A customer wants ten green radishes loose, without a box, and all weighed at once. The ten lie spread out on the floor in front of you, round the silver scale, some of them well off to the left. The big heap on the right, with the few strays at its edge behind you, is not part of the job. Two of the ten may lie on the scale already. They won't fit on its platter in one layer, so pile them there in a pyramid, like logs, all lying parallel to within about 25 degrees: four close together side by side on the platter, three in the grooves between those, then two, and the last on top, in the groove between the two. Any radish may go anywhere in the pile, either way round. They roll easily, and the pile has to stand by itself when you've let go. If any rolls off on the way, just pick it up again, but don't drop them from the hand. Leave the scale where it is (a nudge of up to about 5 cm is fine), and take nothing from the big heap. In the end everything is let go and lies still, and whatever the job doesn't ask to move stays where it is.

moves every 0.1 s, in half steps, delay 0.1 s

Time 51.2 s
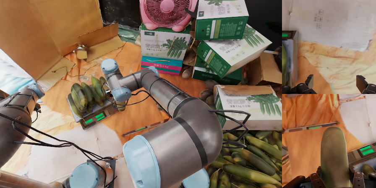C563 R458715348500600499403500476055 L329722320500600501415501448087

R269498604500462500490
R269500604500462500490
R282500599500464500490
R292500593500466500490
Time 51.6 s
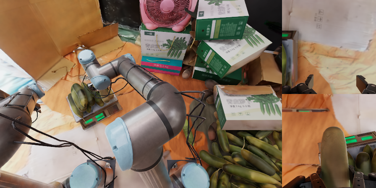C563 R431715361500600499408500461055 L329722320500600501415501448087

R341500571500474500490
R383500549500480500490
R430500529500488500490
R460500516500494500490
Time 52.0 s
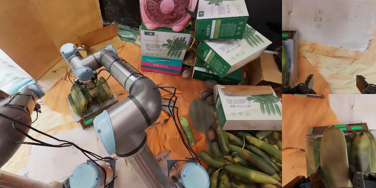C563 R410715371500600499413500451055 L329722320500600501415501448087

R481498507
R490498502
R494498500
R496498499
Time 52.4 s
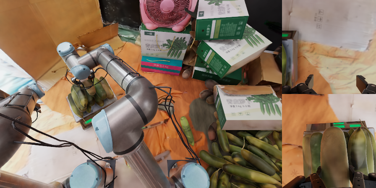C563 R407715372500600499414500449055 L329722320500600501415501448087

hold
hold
hold
hold
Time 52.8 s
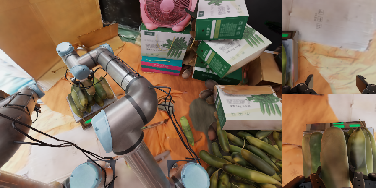C563 R406715372500600499414500449055 L329722320500600501415501448087

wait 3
R502512501502498501490
R500524500
R500558500
R500590500
R500598500
R500596500
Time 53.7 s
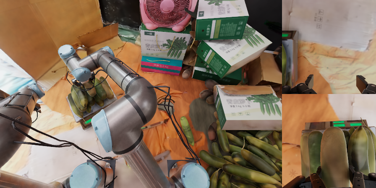C563 R406721372500600500414500448055 L329722320500600501415501448087

R500578500
R500562500
R500546500
R501534498
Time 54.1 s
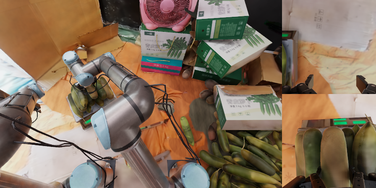C563 R406730372500600500414500448055 L329722320500600501415501448087

R501522498500500500514
R501514498500500500506
R500508500500500500506
R500506500500500500506
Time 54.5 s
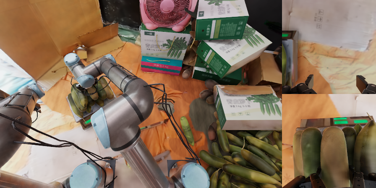C563 R406733372500600500414500448055 L329722320500600501415501448087

R500492500500500500505
R501480498
R501440498
R500402500
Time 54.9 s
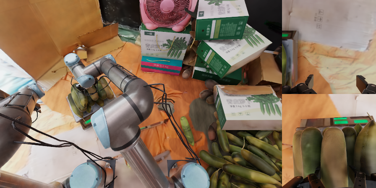C563 R406733372500600500414500448061 L329722320500600501415501448087

R513392498
R525398493
R578426475500504500500
R623452459500506500500
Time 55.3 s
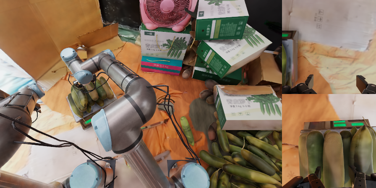C563 R407722372500600500414500448061 L329722320500600501415501448087

R670474441500508500518
R701486431500510500518
R720506424500512500518
R730522419500512500518
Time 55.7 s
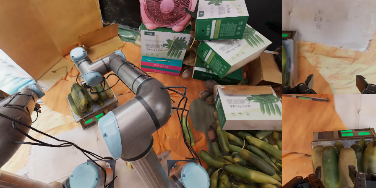C563 R425718366500600500413500451066 L329722320500600501415501448087

R734544417500512500507
R735560415500512500500
R735572415500512500500
R735580415500512500500
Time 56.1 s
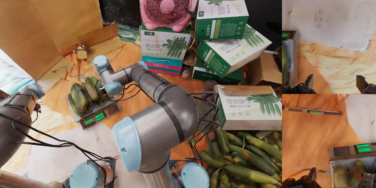C563 R453723356500600500410500456079 L329722320500600501415501448087

R736584414500514500500
R736584414502514501500
R736586414502514501500
R735586415502512501500
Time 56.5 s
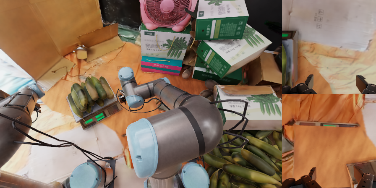C563 R482733347500600500408500461079 L329722320500600501415501448087

R734586414500512500500
R734586414500512500500
R734586414500512500500
R734586414500512500500
